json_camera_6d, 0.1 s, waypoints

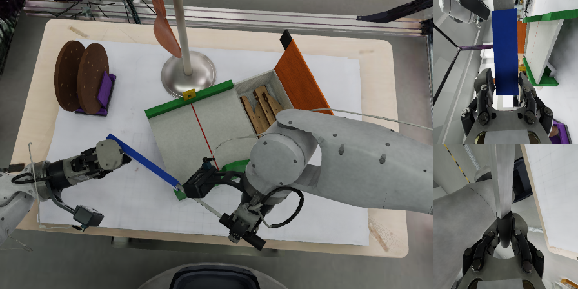R 36 175 711, -28 69 66, 49 -49 72, 13. L -188 22 755, 96 -29 3, 4 24 97, 52. Camera 906, 0 -31 -95
{"right": {"position": [0.036, 0.175, 0.711], "rotation": [-0.827, -0.526, 0.199, 0.486, -0.491, 0.723], "gripper": 0.013}, "left": {"position": [-0.188, 0.022, 0.755], "rotation": [0.292, 0.926, -0.240, 0.042, 0.238, 0.970], "gripper": 0.052}}

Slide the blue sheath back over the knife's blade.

{"right": {"position": [0.021, 0.164, 0.714], "rotation": [-0.828, -0.525, 0.196, 0.483, -0.492, 0.725], "gripper": 0.000}, "left": {"position": [-0.172, 0.033, 0.750], "rotation": [0.287, 0.927, -0.243, 0.045, 0.240, 0.970], "gripper": 0.011}}
